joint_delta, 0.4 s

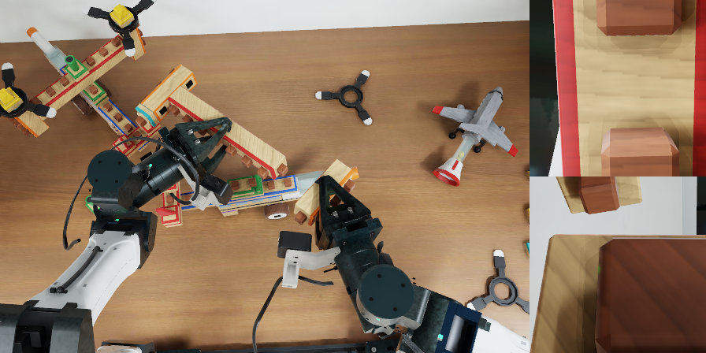R joints 62 44 30 4 46 -79, 232 -65 305, 95 27 -12, 14 -4 99, 31. L joints -7 83 32 55 51 80, 350 79 273, 53 -84 6, -7 -12 -99, 32. Camera 30 27 893, 36 -1 -93, -5 -100 -1

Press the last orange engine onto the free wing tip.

R497599500596504401469 L500500500500500500468
